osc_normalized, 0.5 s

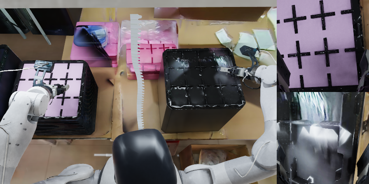R 515 -449 332, 55 39 -74, 7 -90 -42, 113. L 403 378 410, 67 3 -74, -7 -99 -11, 109. Camera -5 -4 1216, 42 1 -91, 0 -100 -1

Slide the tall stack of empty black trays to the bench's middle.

[-0.001, 0.048, 0.004, 0.003, 0.000, -0.003, -0.71, 0.000, 0.000, 0.000, 0.000, 0.000, 0.000, -0.70]
